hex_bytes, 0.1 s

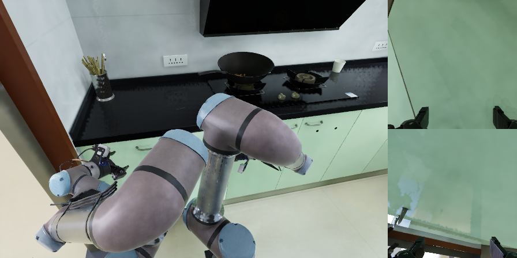R 107 749 751, -89 38 26, 44 86 26, 88. L -337 689 658, 30 49 82, -69 -48 54, 87. Camera 583, 0 61 79, 100 0 0

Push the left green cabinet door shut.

8008008008008008000177FD8037FF800800800000
